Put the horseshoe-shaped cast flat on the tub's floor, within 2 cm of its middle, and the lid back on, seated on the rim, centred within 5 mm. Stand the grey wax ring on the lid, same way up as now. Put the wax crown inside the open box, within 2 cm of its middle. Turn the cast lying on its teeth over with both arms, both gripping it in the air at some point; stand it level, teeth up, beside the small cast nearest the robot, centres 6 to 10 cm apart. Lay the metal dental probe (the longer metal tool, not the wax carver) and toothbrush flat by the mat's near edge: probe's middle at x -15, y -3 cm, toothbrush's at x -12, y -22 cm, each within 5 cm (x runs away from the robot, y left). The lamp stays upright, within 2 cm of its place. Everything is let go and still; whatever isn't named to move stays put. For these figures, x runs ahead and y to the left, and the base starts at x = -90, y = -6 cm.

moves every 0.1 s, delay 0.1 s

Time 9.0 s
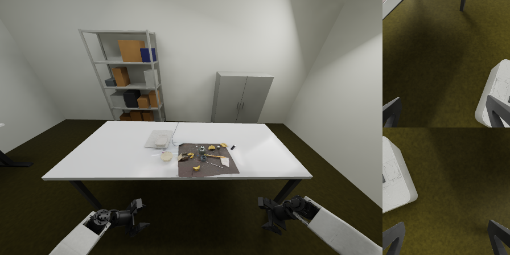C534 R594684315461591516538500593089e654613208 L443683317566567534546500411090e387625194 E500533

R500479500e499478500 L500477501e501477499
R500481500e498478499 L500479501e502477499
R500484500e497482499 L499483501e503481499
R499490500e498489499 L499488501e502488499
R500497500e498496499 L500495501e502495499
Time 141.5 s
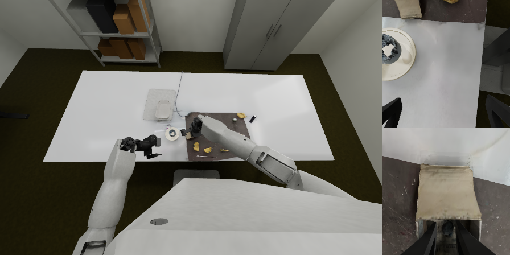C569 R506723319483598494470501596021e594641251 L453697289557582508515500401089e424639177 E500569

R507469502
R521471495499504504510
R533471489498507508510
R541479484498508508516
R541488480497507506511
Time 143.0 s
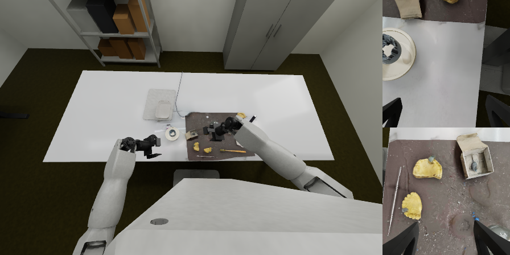C569 R534695307457590496490500600059e628634228 L453697289557582508515500401089e424639177 E500569

R507496494499501502500
R506496494
R507496496499501501500
R507495497499502502500
R506496497
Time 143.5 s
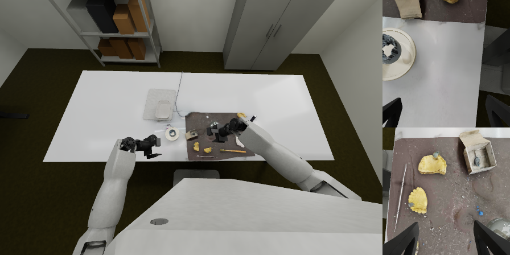C569 R537693305454589496492500600059e631633224 L453697289557582508515500401089e424639177 E500569

R504499496
R501499498
R499498499
R499498499
hold
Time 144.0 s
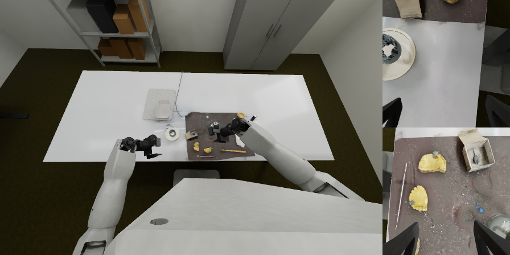C569 R539693305453588497494500600059e632632223 L453697289557582508515500401089e424639177 E500569

hold
hold
hold
hold
hold
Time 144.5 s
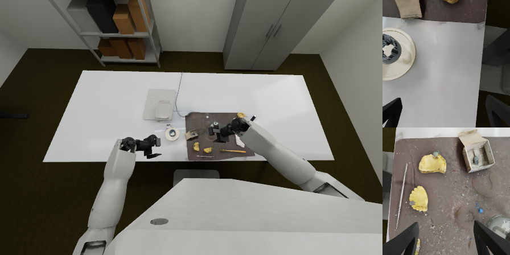C569 R539693305453588497493500600059e632632223 L453697289557582508515500401089e424639177 E500569

hold
hold
hold
hold
hold
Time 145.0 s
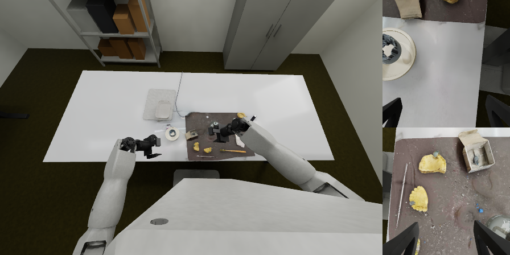C569 R539693305453588497493500600059e632632223 L453697289557582508515500401089e424639177 E500569

done
